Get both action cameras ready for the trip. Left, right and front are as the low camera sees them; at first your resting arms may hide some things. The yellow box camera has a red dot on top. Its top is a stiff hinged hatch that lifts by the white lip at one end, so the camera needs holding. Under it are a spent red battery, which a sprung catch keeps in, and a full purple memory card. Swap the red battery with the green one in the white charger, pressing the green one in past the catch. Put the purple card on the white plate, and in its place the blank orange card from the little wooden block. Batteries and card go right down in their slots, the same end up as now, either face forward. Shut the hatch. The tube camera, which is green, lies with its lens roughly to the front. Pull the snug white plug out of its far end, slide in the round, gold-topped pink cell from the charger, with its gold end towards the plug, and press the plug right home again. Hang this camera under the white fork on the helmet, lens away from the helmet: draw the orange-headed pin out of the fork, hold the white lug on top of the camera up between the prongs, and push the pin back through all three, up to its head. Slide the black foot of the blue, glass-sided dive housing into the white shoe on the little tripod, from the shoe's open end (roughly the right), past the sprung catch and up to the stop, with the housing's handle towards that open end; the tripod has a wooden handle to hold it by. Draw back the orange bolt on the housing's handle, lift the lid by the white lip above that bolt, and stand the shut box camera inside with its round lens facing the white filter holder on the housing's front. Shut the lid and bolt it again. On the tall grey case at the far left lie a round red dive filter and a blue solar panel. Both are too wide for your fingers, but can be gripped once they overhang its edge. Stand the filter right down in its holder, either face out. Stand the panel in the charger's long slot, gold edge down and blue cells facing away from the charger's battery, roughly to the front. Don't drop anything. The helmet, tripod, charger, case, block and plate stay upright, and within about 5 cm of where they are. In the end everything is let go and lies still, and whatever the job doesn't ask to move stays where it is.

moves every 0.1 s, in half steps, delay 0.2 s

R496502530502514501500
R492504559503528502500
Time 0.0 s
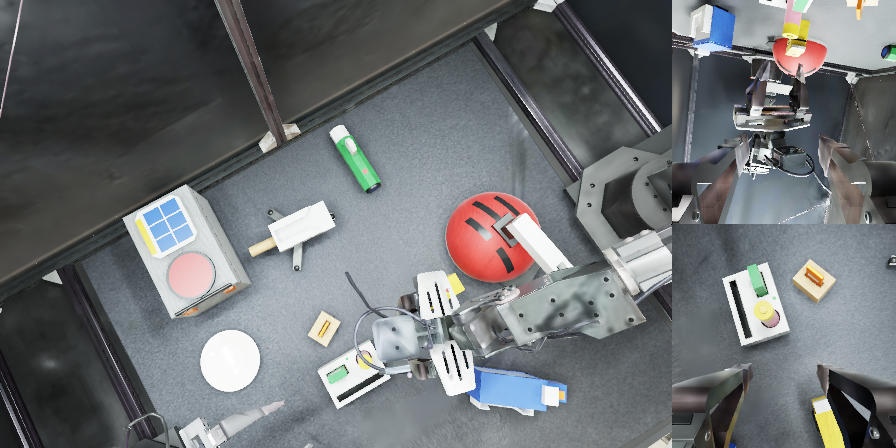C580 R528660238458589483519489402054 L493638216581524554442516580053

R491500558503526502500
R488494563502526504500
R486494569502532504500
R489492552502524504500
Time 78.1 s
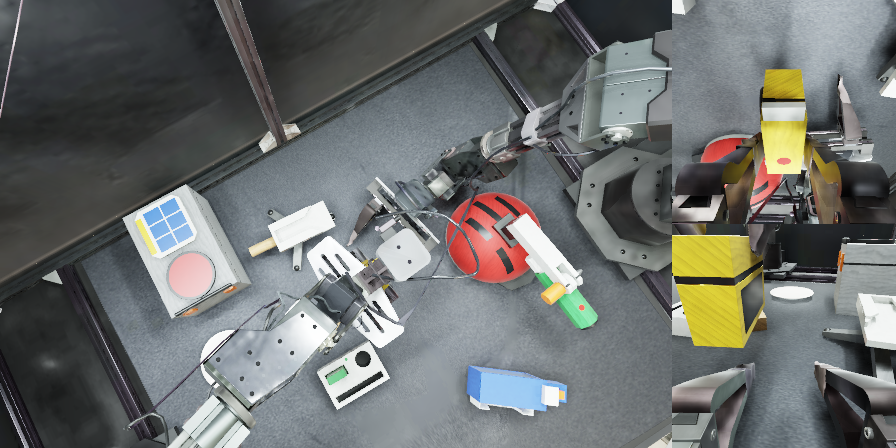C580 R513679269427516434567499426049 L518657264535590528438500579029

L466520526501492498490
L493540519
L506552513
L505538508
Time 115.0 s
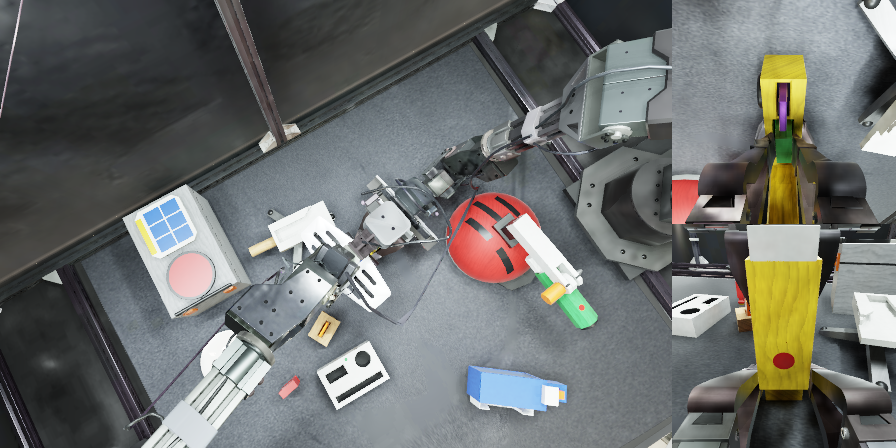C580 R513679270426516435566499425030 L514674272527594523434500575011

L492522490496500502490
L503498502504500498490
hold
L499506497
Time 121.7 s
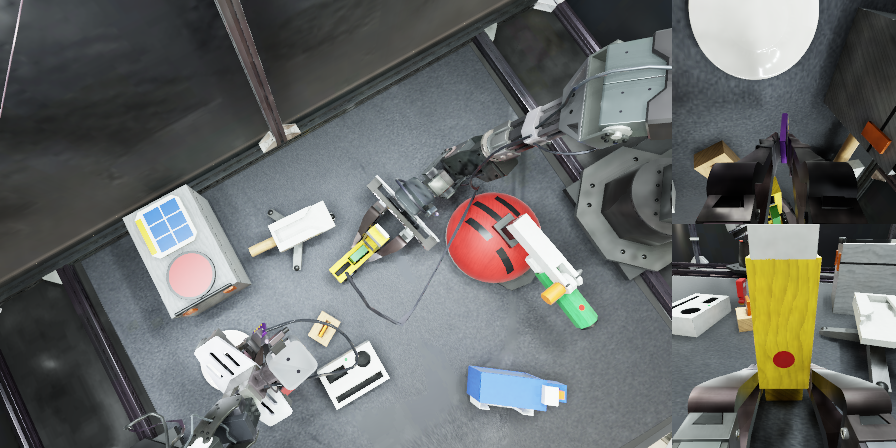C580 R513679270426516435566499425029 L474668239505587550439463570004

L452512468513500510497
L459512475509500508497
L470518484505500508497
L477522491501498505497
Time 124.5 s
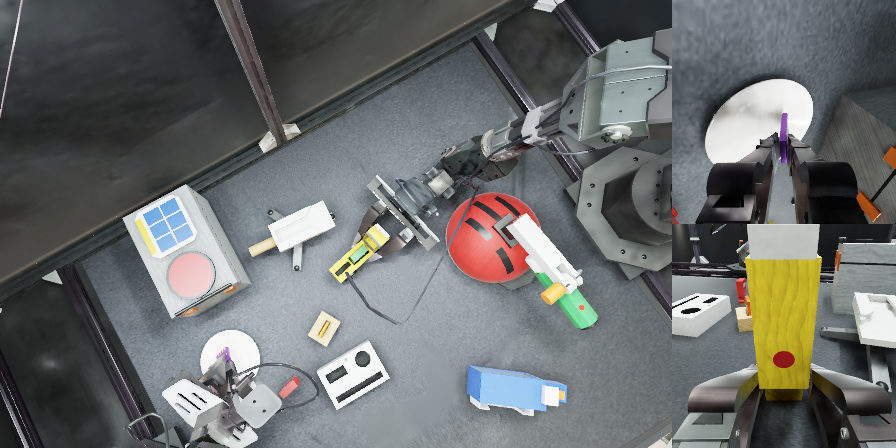C580 R513679270426516435566499425029 L459677230495581558442450565004

L500500500
L500500500
L498500499
L502496501
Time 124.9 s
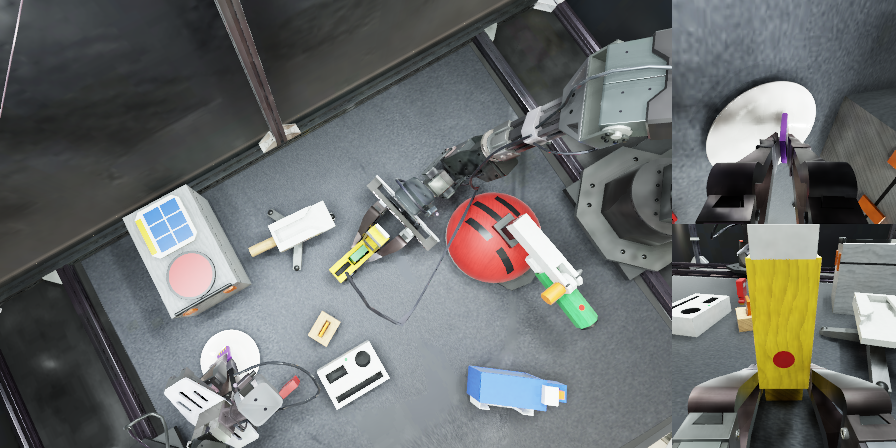C580 R513679270426516435566499425029 L459678230495581558443450565004

hold
hold
hold
hold
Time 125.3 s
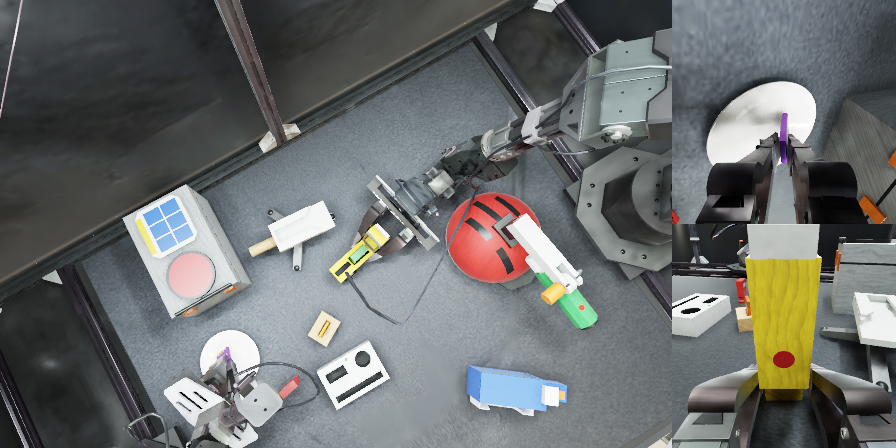C580 R513679270426516435566499425029 L459678230495582557443451566004

L503498502501500498521
L502498501501500498521
L508470486502500497515
L514444473
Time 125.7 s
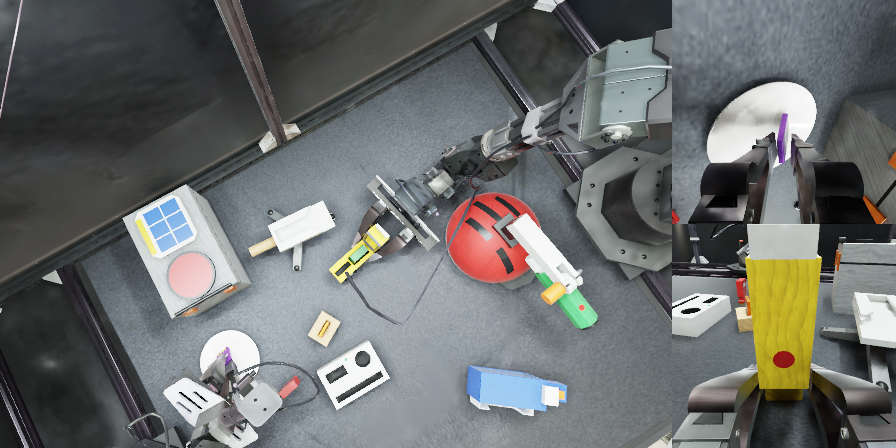C580 R513679270426516435566499425029 L459678230495582557443451566015

L538438469493502489500
L553446474482502480500
L565464481473500474500
L573474484470498472500
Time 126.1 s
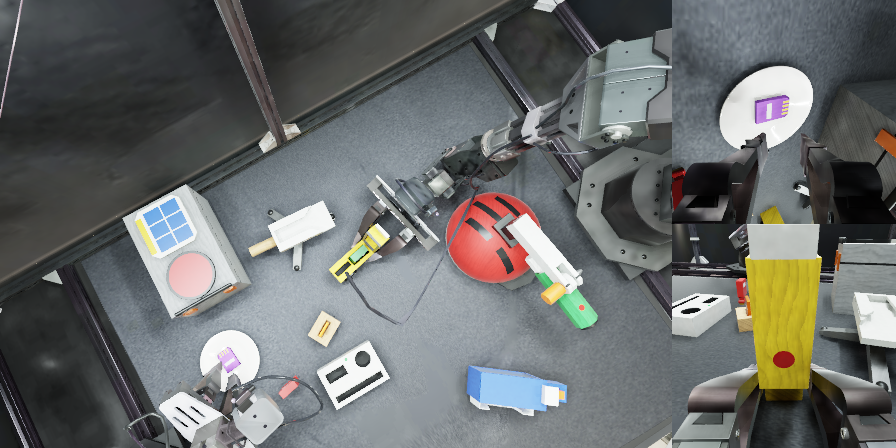C580 R513679270426516435566499425029 L462671226498584555441454567024

L578480484471500471500
L578480484471500471500
L556484492480500479500
L551490493484500481500
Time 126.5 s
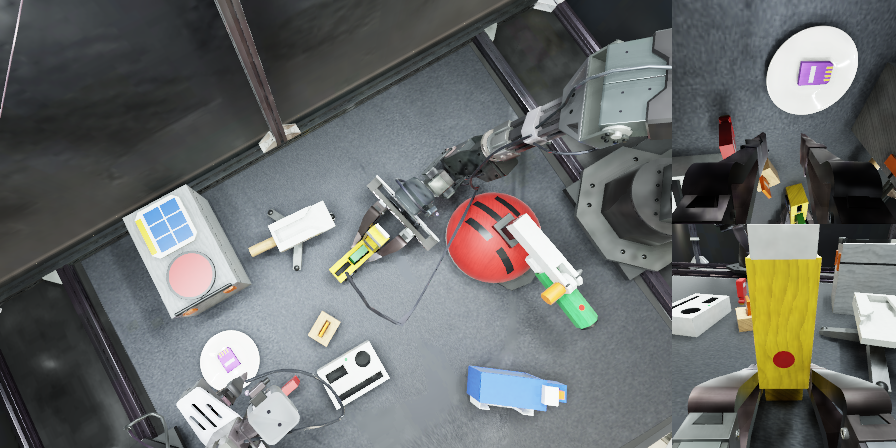C580 R513679270426516435566499425029 L473667222511591539436476573024

L551492493484500481500
L551494493484500481500
L539492498491500485500
L525502501496500491500
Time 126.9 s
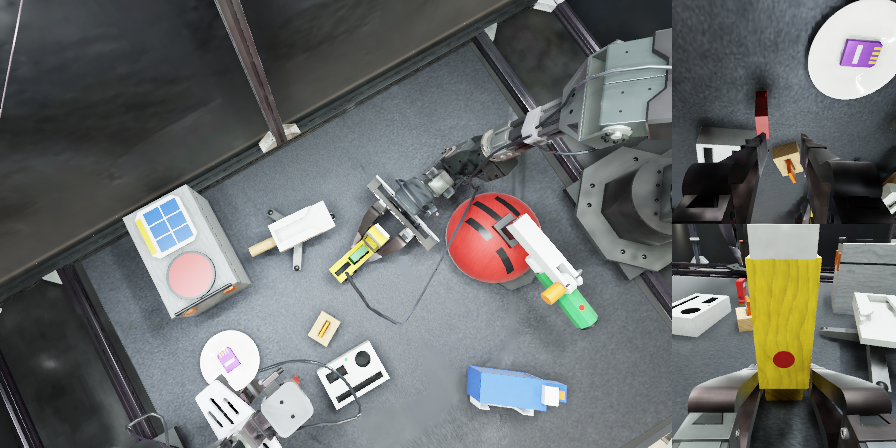C580 R513679270426516435566499425029 L482666220521594528435493575024

L513510501
L511514502499502497500
L507516500
L504518498
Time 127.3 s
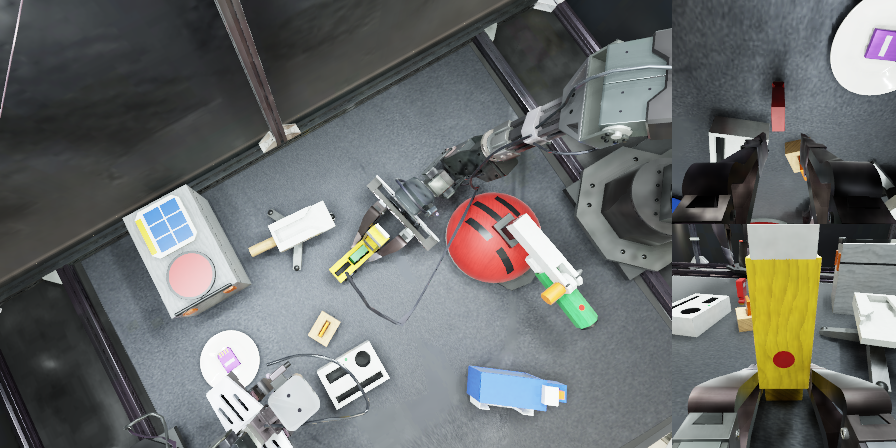C580 R513679270426516435566499425029 L485667220526594524434499575024

L500518496
L500518496498504499500
L500514496
L499508497
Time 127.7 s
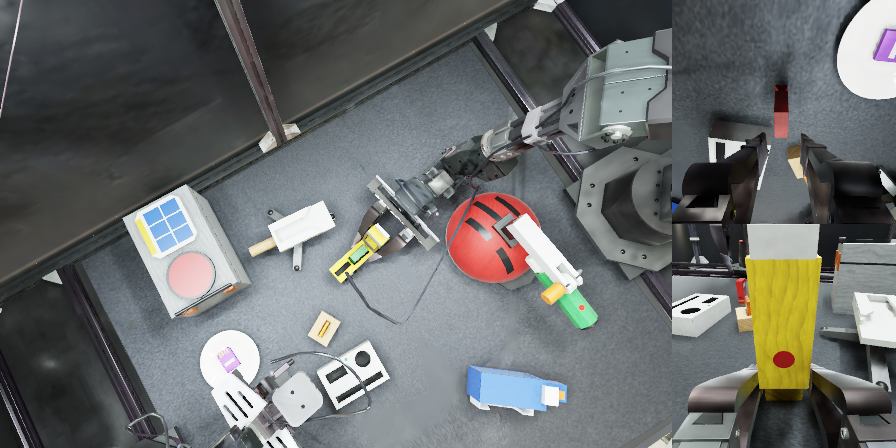C580 R513679270426516435566499425029 L486670219526594523434500575024

L499504497
hold
L499504497
hold
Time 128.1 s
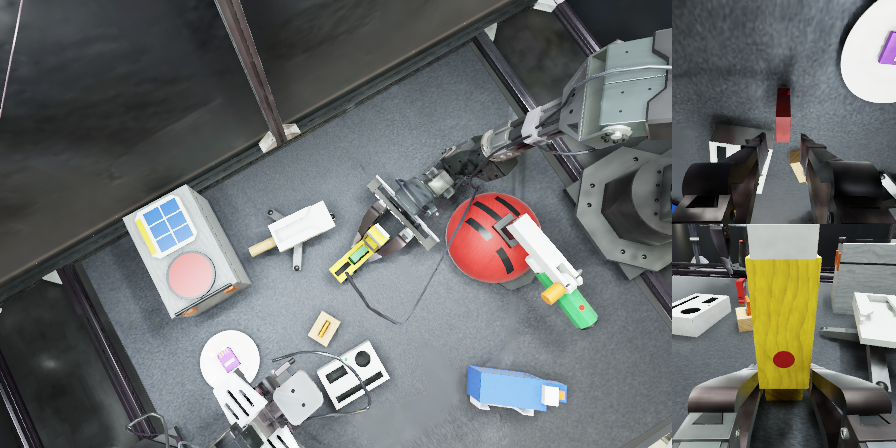C580 R513679270426516435566499425029 L486671219527594522435501576024

hold
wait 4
L500508500
L498514499
L498516499
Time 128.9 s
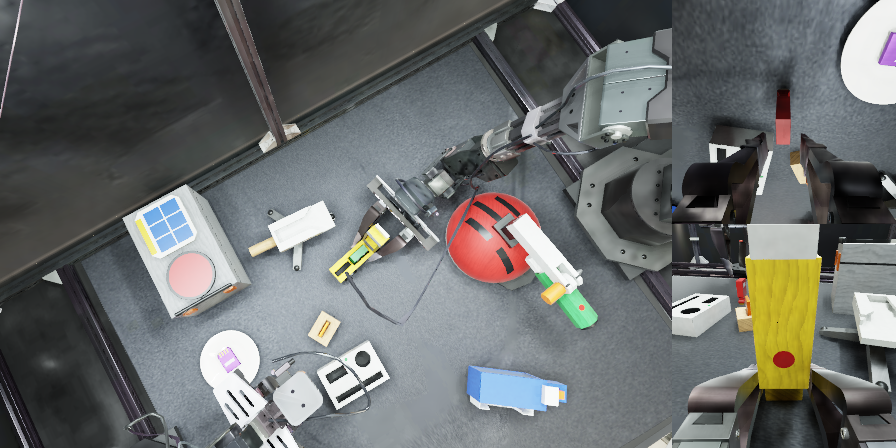C580 R513679270426516435566499425029 L486671219527594522435500576024

L499518497
L501516498
L501516498503502499500
L501512498
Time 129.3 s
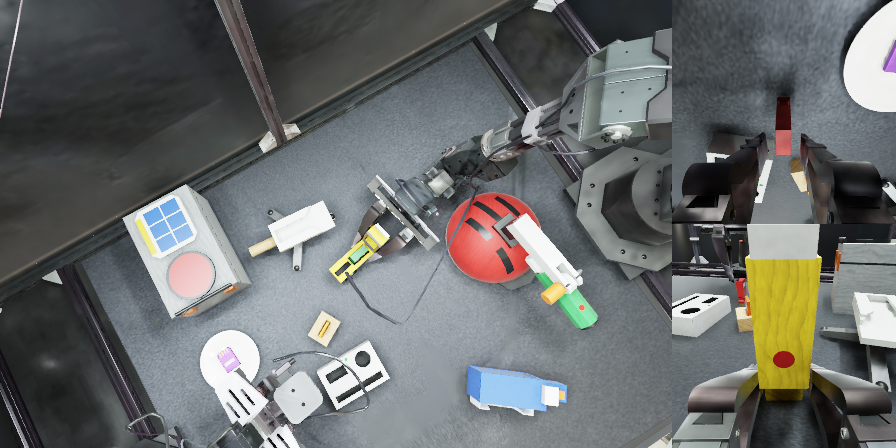C580 R513679270426516435566499425029 L486674219527594522435500576024

L501506498
hold
hold
hold
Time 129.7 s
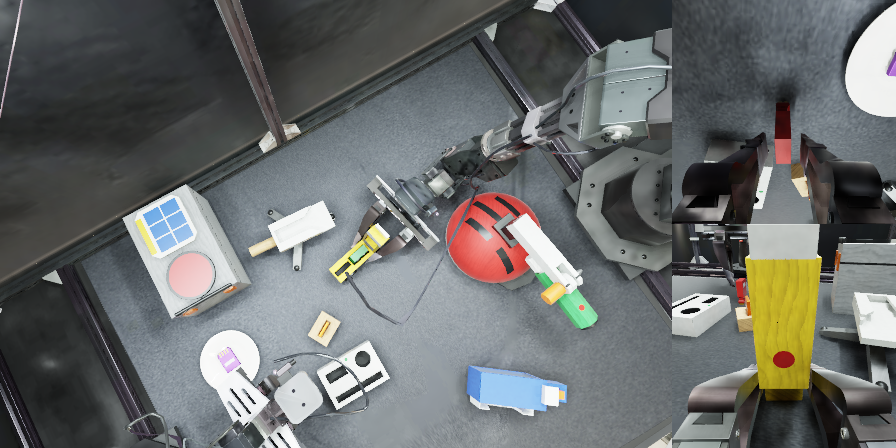C580 R513679270426516435566499425029 L486676219527593523436500577024

hold
hold
hold
hold
L506494506501498498476
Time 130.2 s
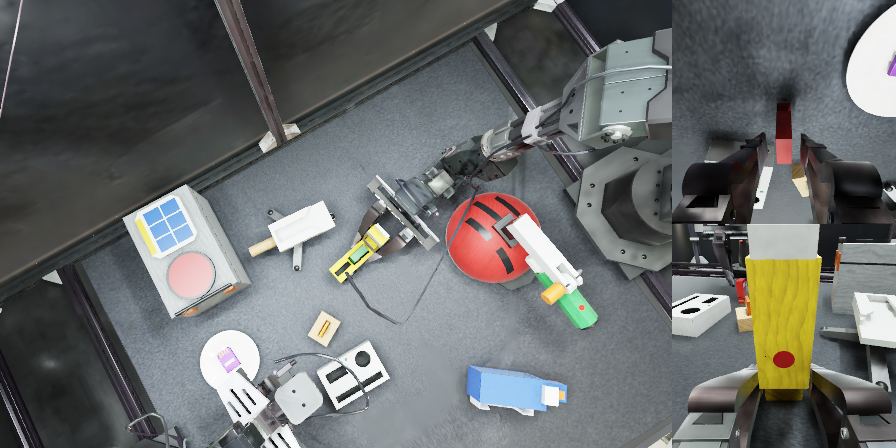C580 R513679270426516435566499425029 L486676219527593523436500577024

L507492507501498498476
L510454506502500497489
L509416505502500497490
L537418513502508497490
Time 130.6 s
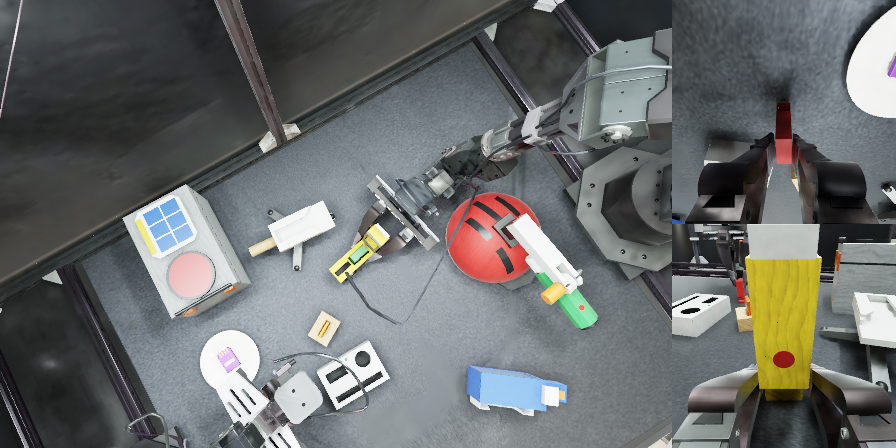C580 R513679270426516435566499425029 L486675219527594523435500576011

L564440518501518498490
L571460518501520498490
L571470518502518497490
L567476517502516497490
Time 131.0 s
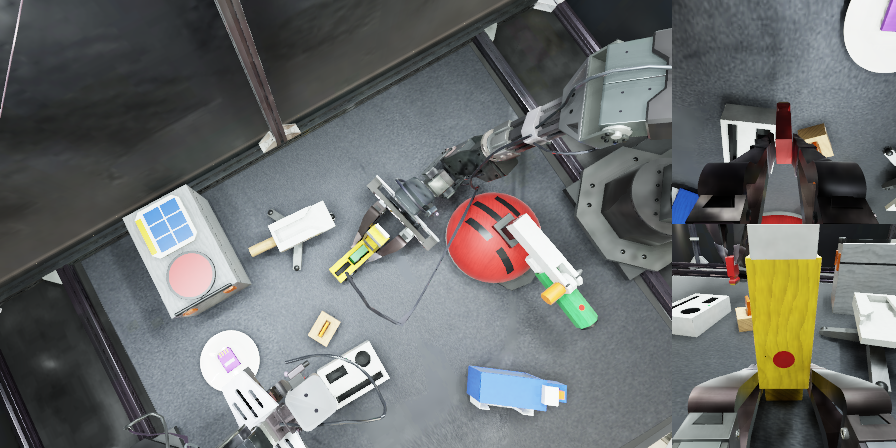C580 R513679270426516435566499425029 L492665220528593522440500580011

L561480519502516497490
L552482515502514497490
L533494511501508498490
L519504507
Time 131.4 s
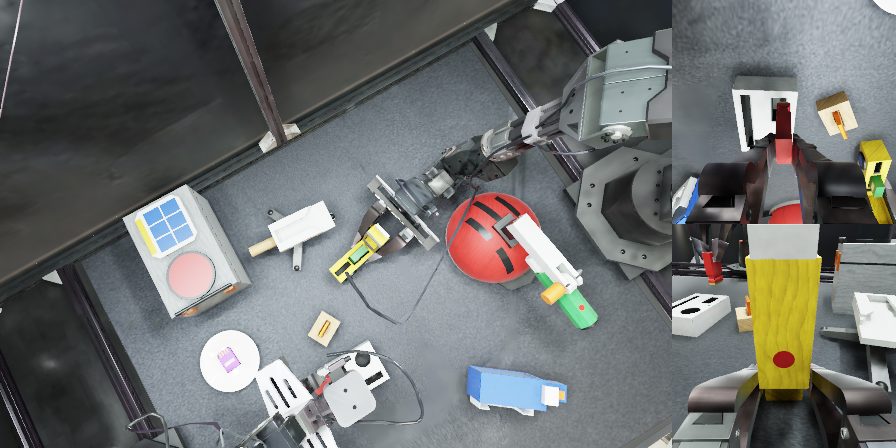C580 R513679270426516435566499425029 L501663223530593519448500585011

L513506506
L511506505
L510506503
L506510501
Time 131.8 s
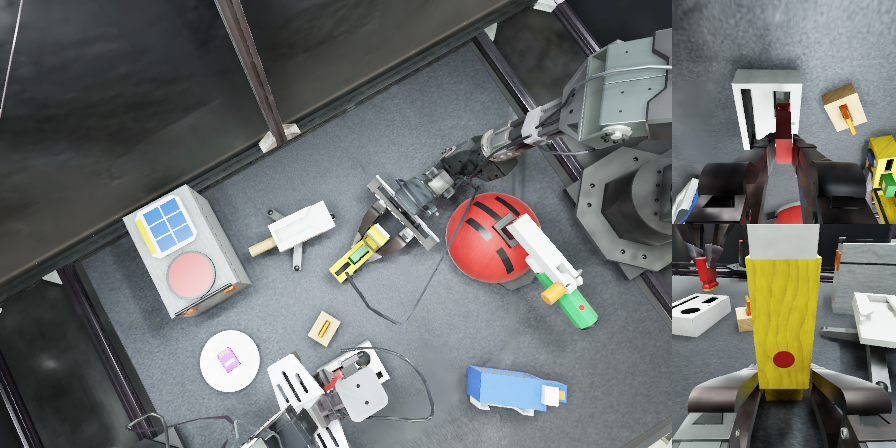C580 R513679270426516435566499425029 L504665223530594518450500586011

L503514499500504500490
L501510498
L501504498
hold
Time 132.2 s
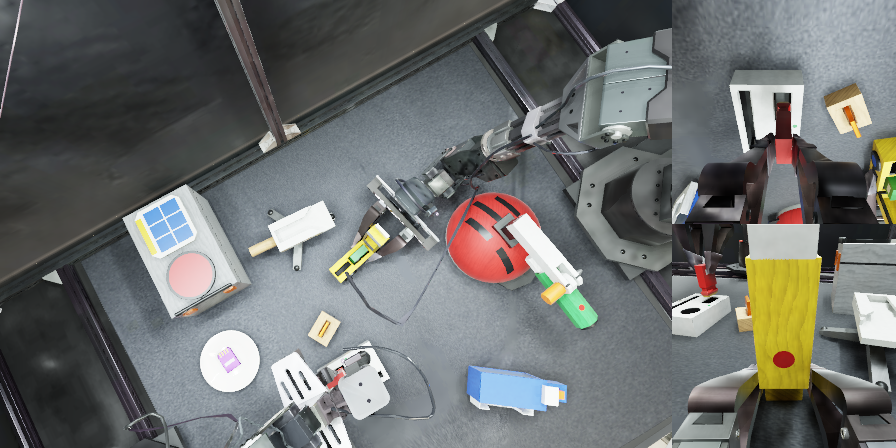C580 R513679270426516435566499425029 L505667224531593518450499587011

hold
L502496501
hold
hold
L502496501
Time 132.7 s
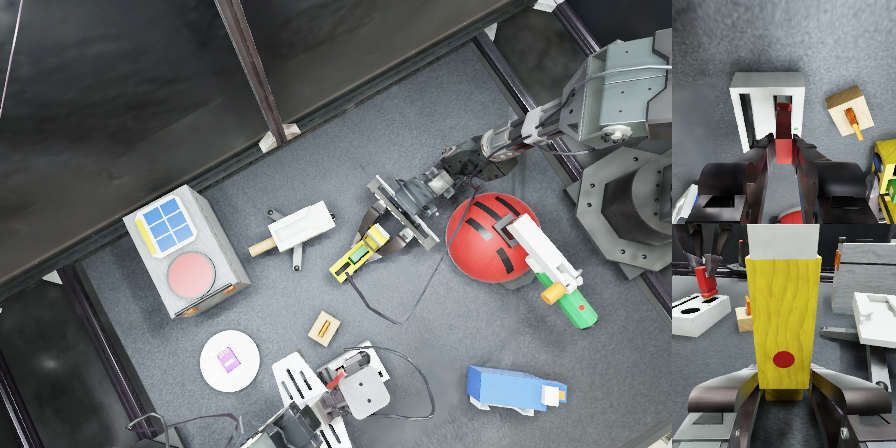C580 R513679270426516435566499425029 L505668223531594518451500587011

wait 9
L501502505
L504506509500498500490
L506510513500496500490
L504508512
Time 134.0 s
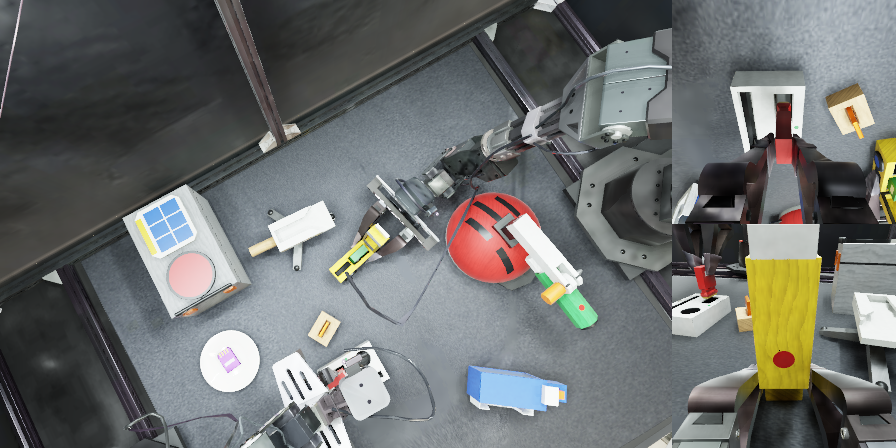C580 R513679270426516435566499425029 L505668223531593518452499587011

L501510510
L498512508
L497516505
L495522501
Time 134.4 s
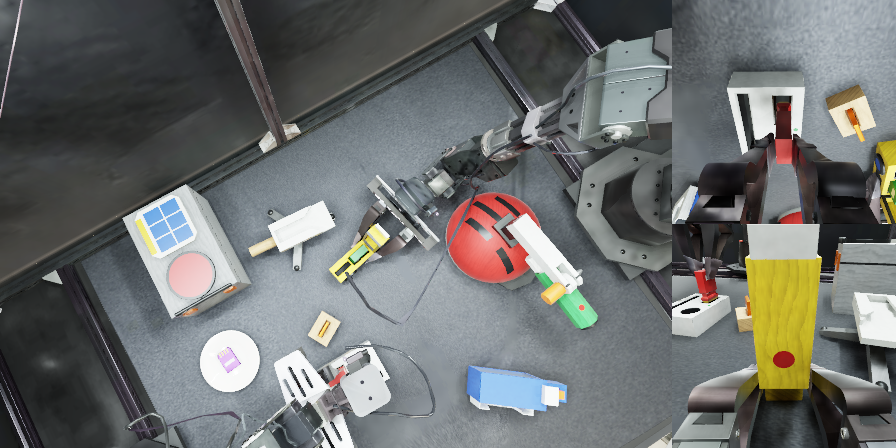C580 R513679270426516435566499425029 L505669224531593518451499587011

L491524499496498502490
L491522499
L500500500500500500490
hold
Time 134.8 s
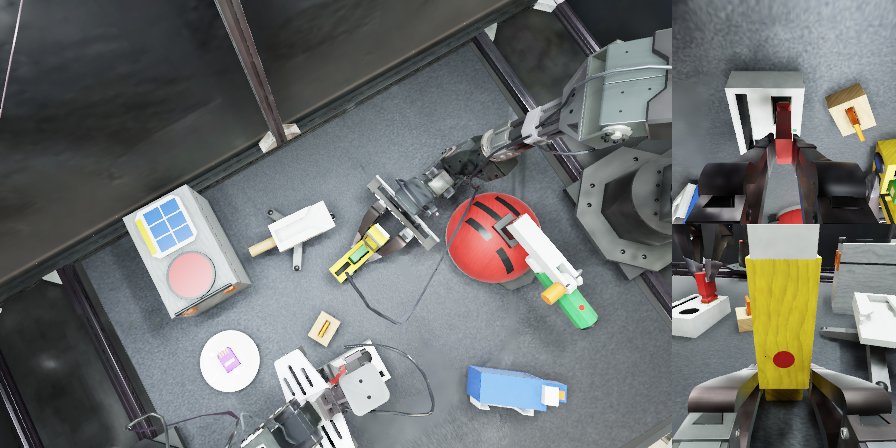C580 R513679270426516435566499425029 L506670224533593519451500587011

hold
L497504501
L494496494498500503490
L492486490495502504490
L495486492
L501488498
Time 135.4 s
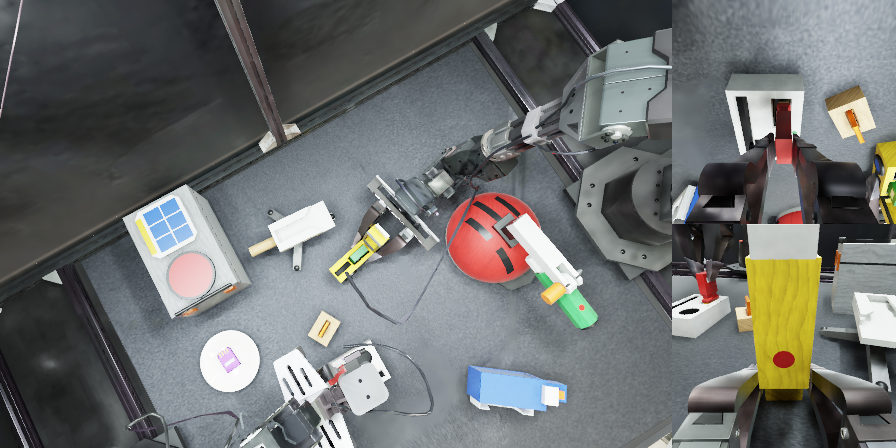C580 R513679270426516435566499425029 L505670224532593518451500587011

L505490503
L507492504
L507492504
L507492504
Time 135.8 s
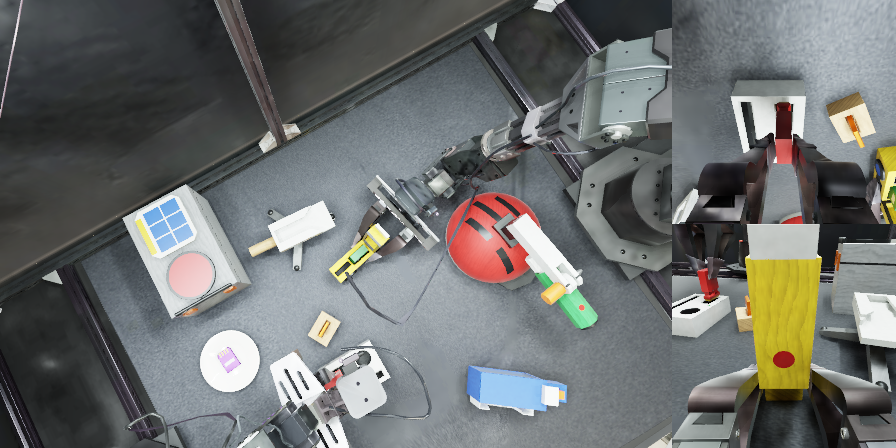C580 R513679270426516435566499425029 L504669223530594516451501587011

L507492504
L502496504
L502496504
L503498502
hold
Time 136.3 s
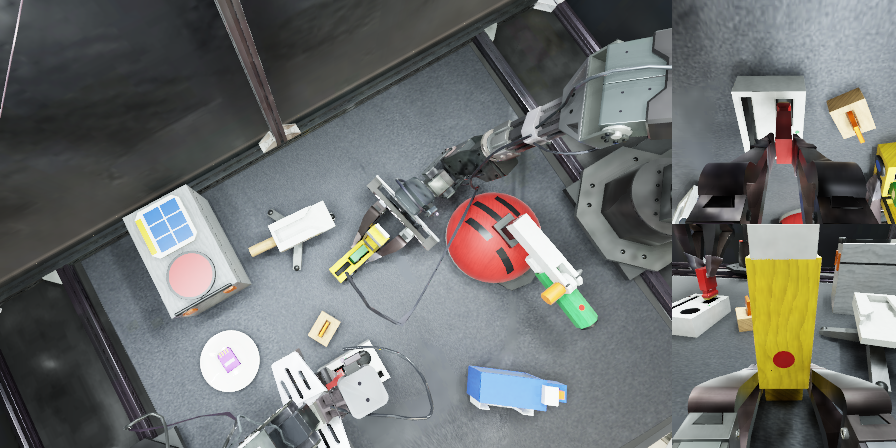C580 R513679270426516435566499425029 L505668223531594516452501587011

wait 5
L499504502
L502508501500498500490
L502508501
L497508501
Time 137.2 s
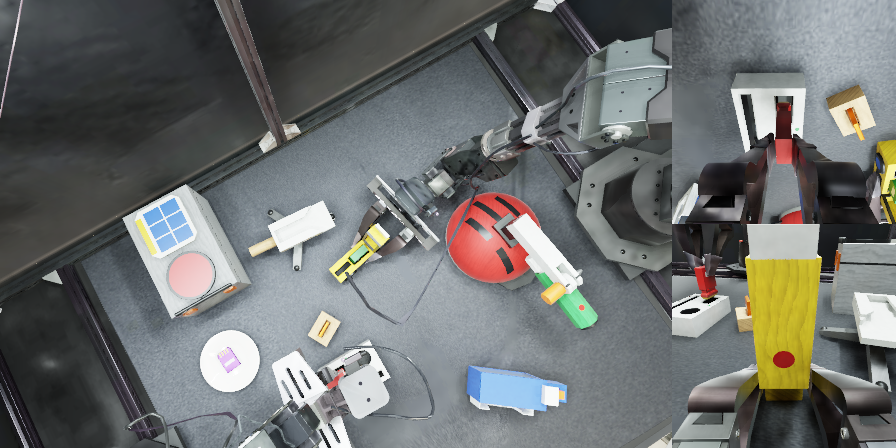C580 R513679270426516435566499425029 L505668223531593517452501588011

L497506501
L498506499
L499506497
L498504499
L498504499
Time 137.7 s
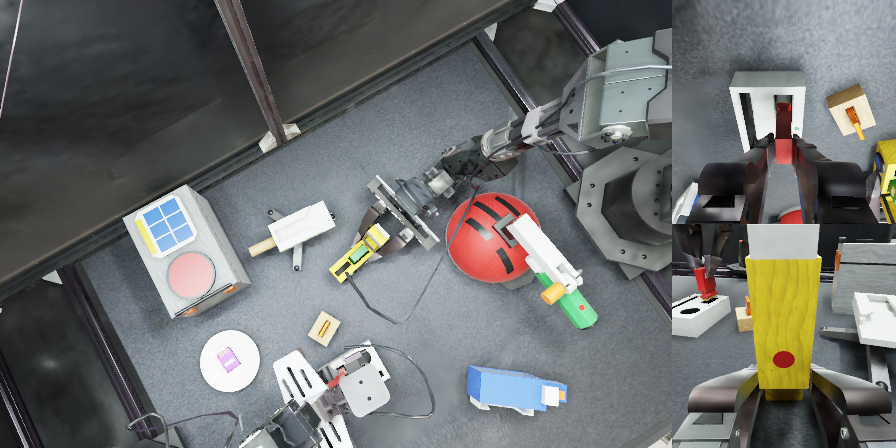C580 R513679270426516435566499425029 L505668224532593517451501587011

L497504498
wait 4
L499506497
L501514494499502502490
L504514493
L502514497
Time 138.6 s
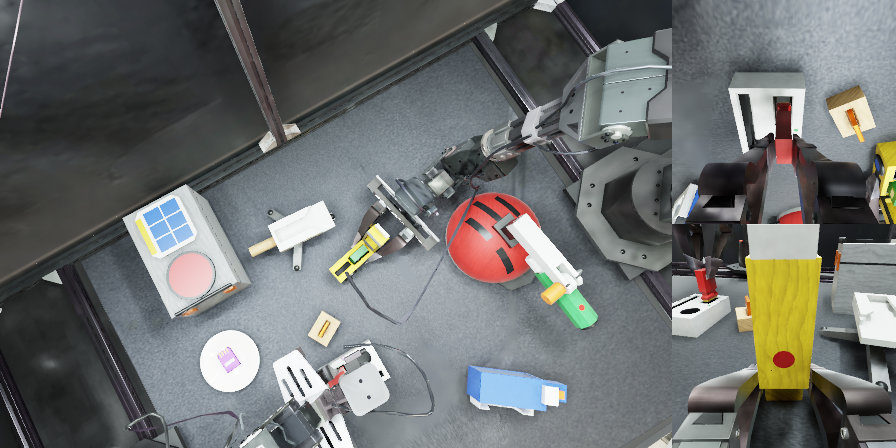C580 R513679270426516435566499425029 L505669224531593517451501587011

L497516498
L496516500500500500490
L496514502
L497516501
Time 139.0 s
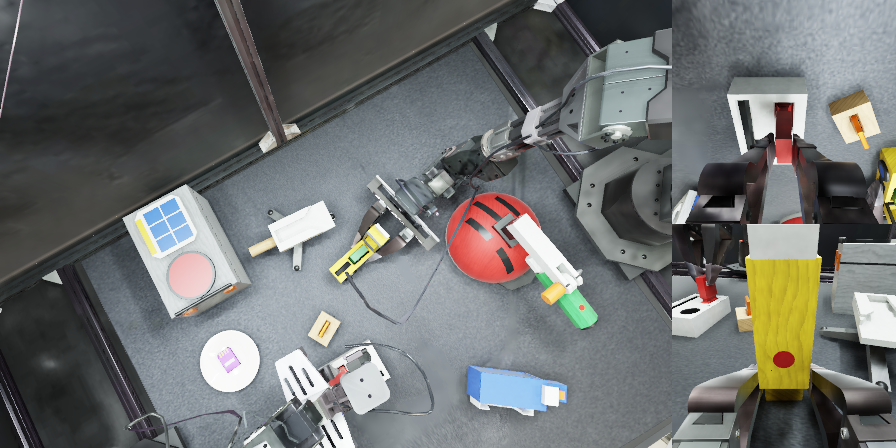C580 R513679270426516435566499425029 L505671224531594517451500587011

L497516501
L496520500
L496516500
L497508501
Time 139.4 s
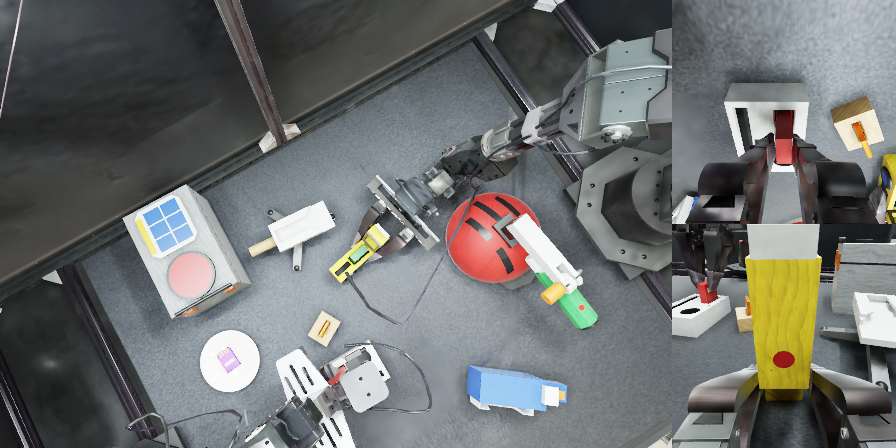C580 R513679270426516435566499425029 L505674224531593517451500587011

L496508500
L496506500
L500500500
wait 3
L500502500500500500514
L500504500500500500512
L504464500501502498509
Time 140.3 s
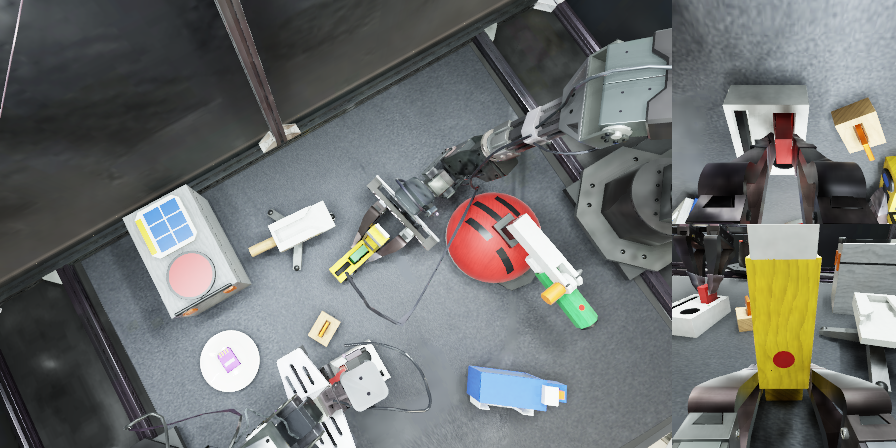C580 R513679270426516435566499425029 L506675224532593517451500587012

L510424499502502497500
L505420519504488493500
L495438539505474496500
L488472551503466499500
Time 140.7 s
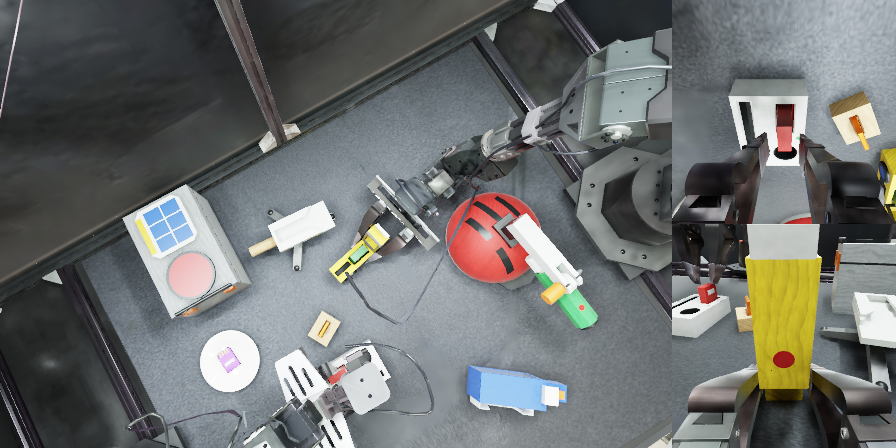C580 R513679270426516435566499425029 L505671223531594516451501587022

L485490559502462501500
L485498559503460499500
L486498557503460499500
L487502555503464499500
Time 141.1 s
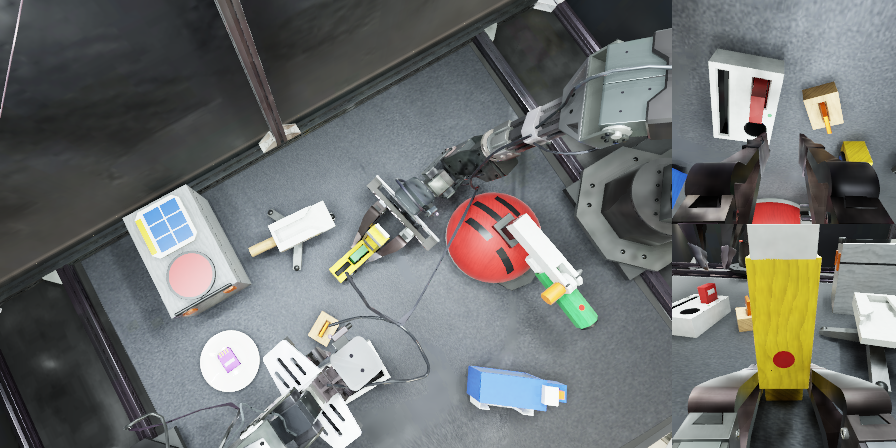C580 R513679270426516435566499425029 L503665231526594523433501574022

L490506550503468499500
L494506541503474499500
L498510527503486499500
L501510517504494498500
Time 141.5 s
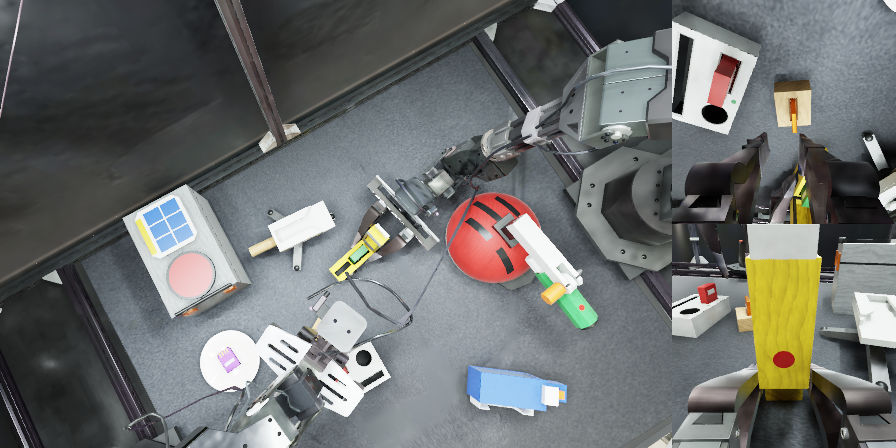C580 R513679270426516435566499425029 L500667239519594528418500557022

L503510511
L501512505
L498514503
L495516501
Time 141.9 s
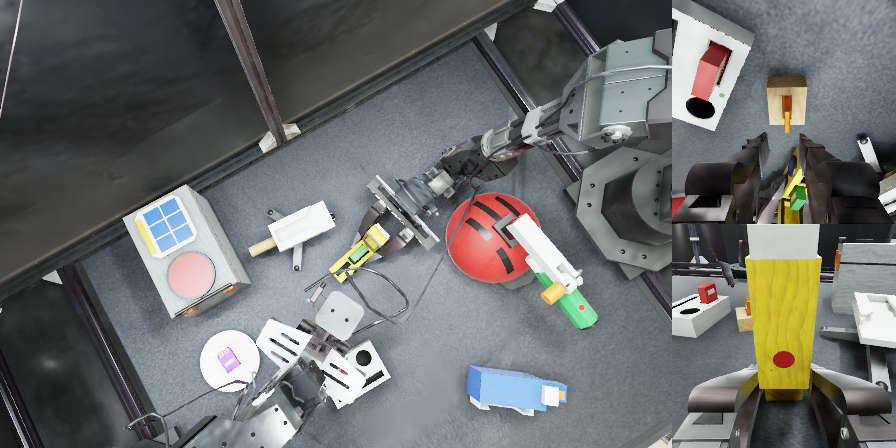C580 R513679270426516435566499425029 L500670242519594530415500553022

L495516501500498500500
L496512500
L496506500
L496502500
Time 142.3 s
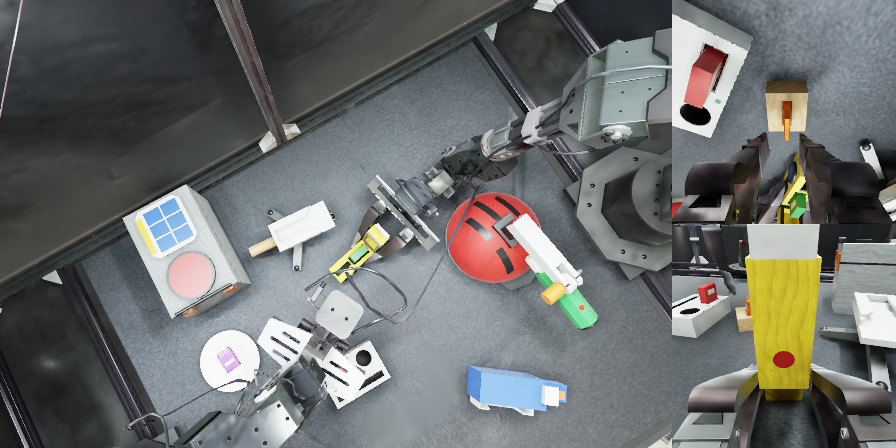C580 R513679270426516435566499425029 L500672242519593530415500553022

L496500500
hold
L496500500
hold
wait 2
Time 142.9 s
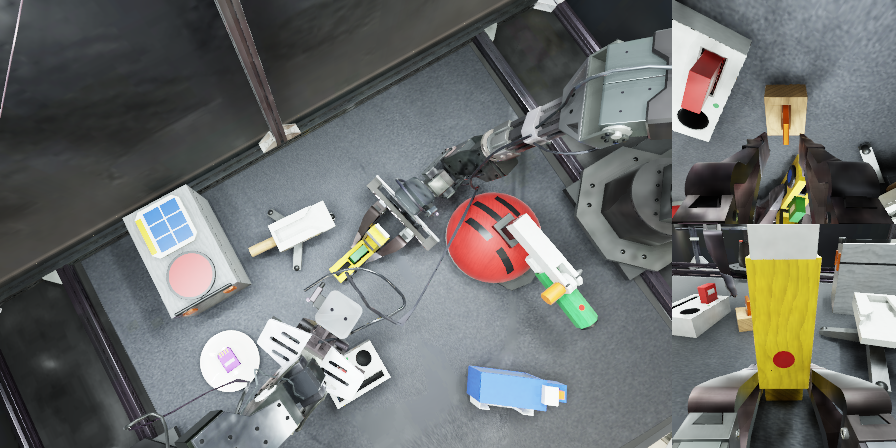C580 R513679270426516435566499425029 L500673242518594530415500552022

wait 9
L500508500
L498514499
L498520499
L498524499498498503500
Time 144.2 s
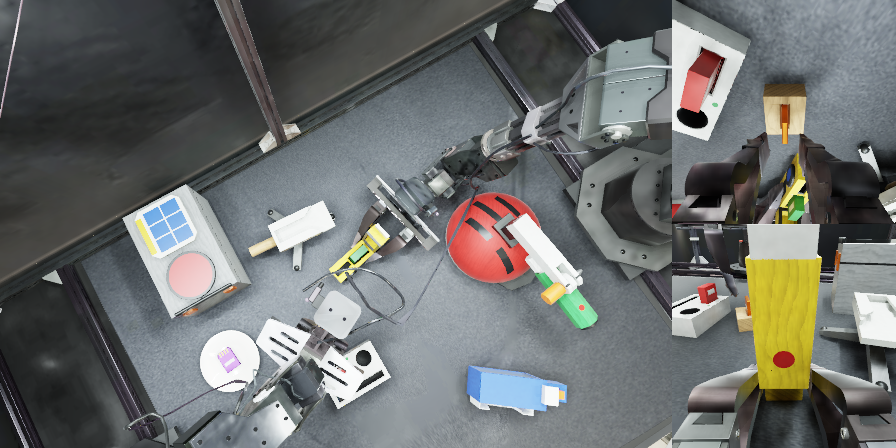C580 R513679270426516435566499425029 L500673242519593530415500552022

L498526499
L499522497
L501516498
L499512497
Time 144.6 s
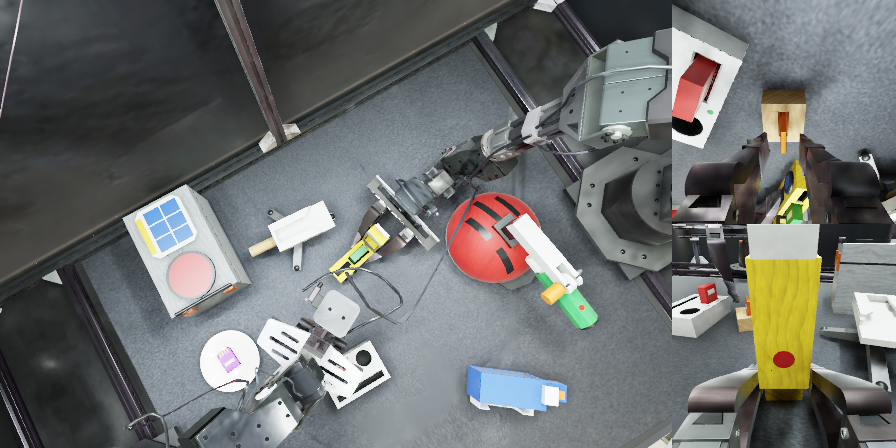C580 R513679270426516435566499425029 L500675242518593531414500551022

L499510497
L499508497
L499508497
L499508497
L499506497
L501504498
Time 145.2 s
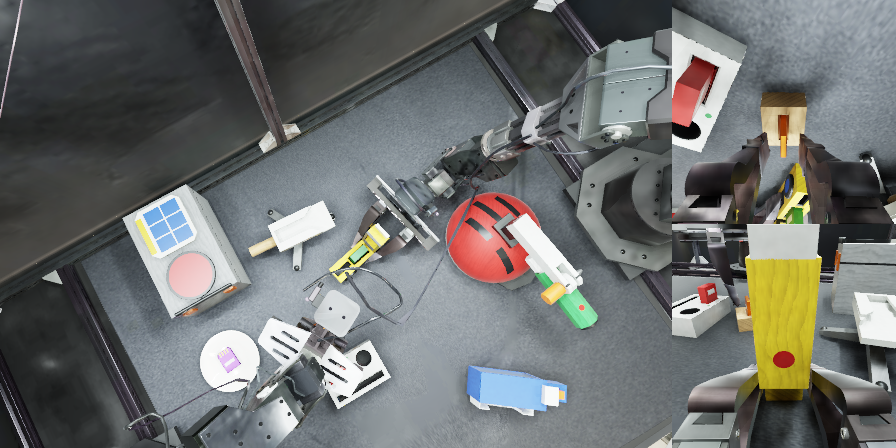C580 R513679270426516435566499425029 L500676242518593531414500551022

hold
hold
hold
hold
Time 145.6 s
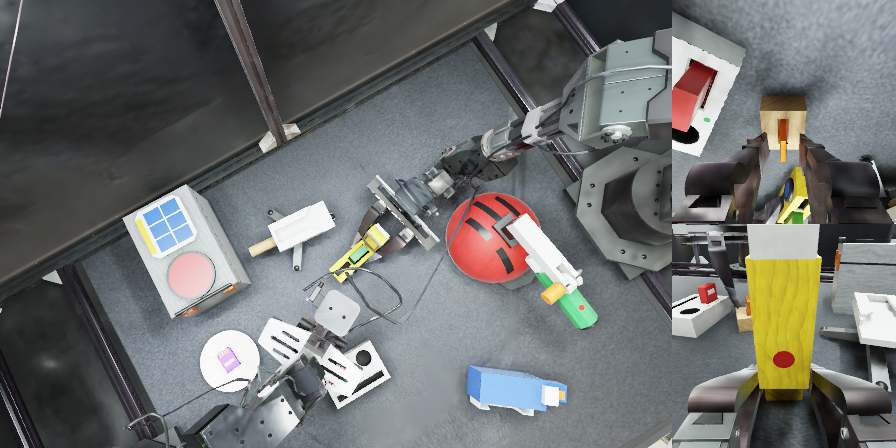C580 R513679270426516435566499425029 L499677242517594530414500551022

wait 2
L501500498500500500478
L502498501501500498478
L509462501502500497491
L516426500503502495500
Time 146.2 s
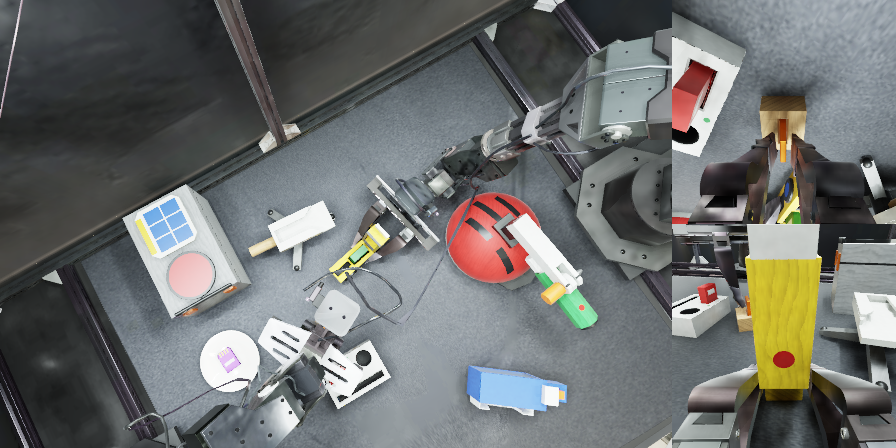C580 R513679270426516435566499425029 L499677242517594530414500551007

L524420529503512495500
L527434559504520498500
L523450577501520498497
L522464584501520498497
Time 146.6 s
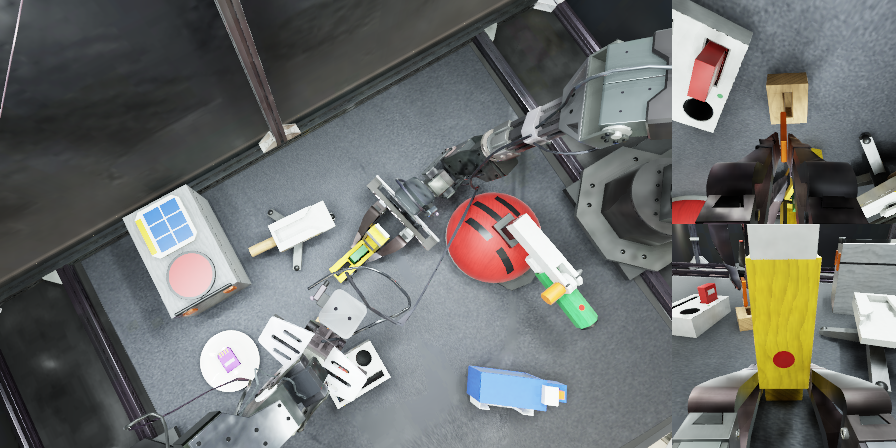C580 R513679270426516435566499425029 L501669243519594530417499556004

L524474576501520498497
L525480567502518497497
L523480554502514497497
L518482544502510497497
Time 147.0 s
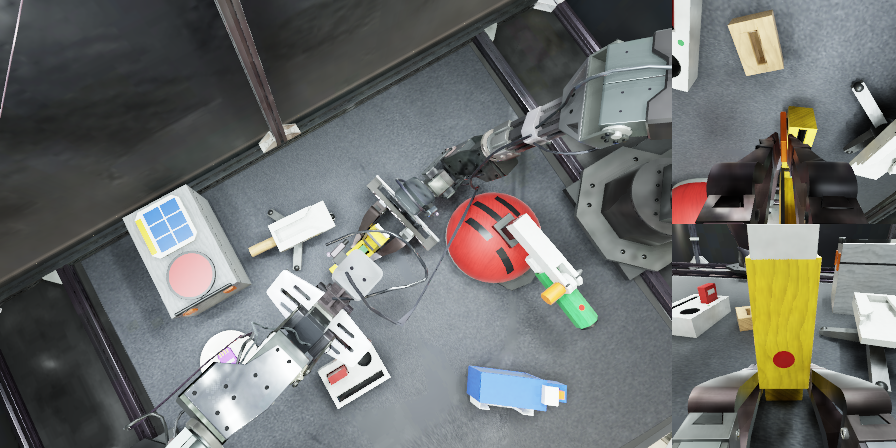C580 R513679270426516435566499425029 L504665255522594527425498566004

L512492533502506497497
L510498525502506497497
L510500522
L509500520504504498497
